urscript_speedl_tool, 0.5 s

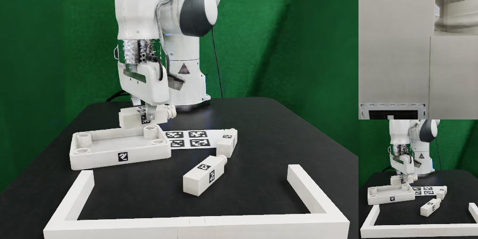R -84 180 657, 0 100 0, 46 0 -89, 58. Camera 274, -1 29 96, 100 2 0

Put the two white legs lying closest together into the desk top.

speedl(in_tool([-0.107, -0.054, 0.076, 0.01, 0.00, 0.39]), a=5)
rq_move(200)
